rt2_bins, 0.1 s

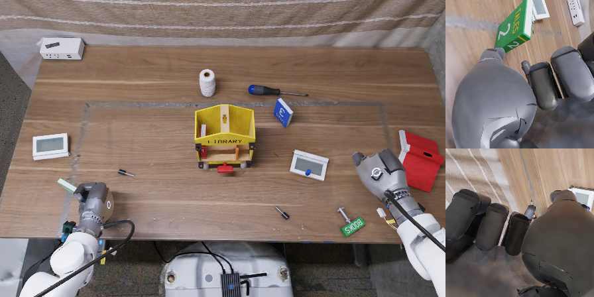R 435 -351 214, 46 -31 -83, -88 -24 -40, 31, tips -36 -145 233, -32 -181 233, -14 -149 134, 6 -152 126, 27 -156 120. L 411 414 69, 43 74 -52, 86 -50 0, 35, tips -43 144 233, -44 188 233, -9 137 133, 10 139 129, 36 142 125. Camera 108 25 1037, 43 -1 -90, -1 -100 0

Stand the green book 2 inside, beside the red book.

0 128 128 128 128 128 128 162 128 128 128 128 128 128 128 128 128 128 128 128 128 128 128 131 133 124 128 128 128 162 128 128 128 128 128 128 128 128 128 128 128 128 128 128 128
